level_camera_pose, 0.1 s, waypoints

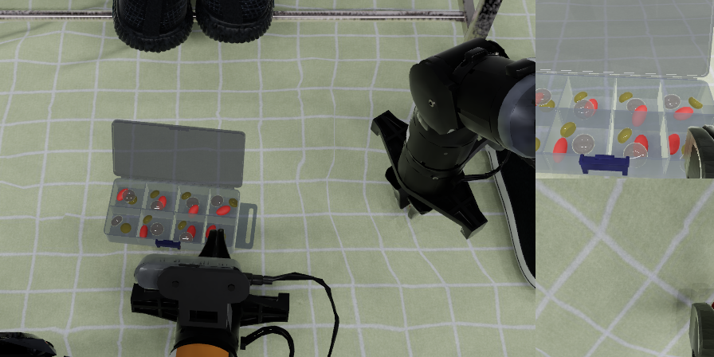R 170 692 294, 2 100 -4, 56 -4 -82, 9. L -35 683 244, 5 37 93, 100 1 -5, 0. Camera 714, 2 91 42, 100 -2 0
R543673324502600496556496418009 L491671311505537593600501495000

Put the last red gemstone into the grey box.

R533665324500600501568501426000 L491671311505539592600501494000
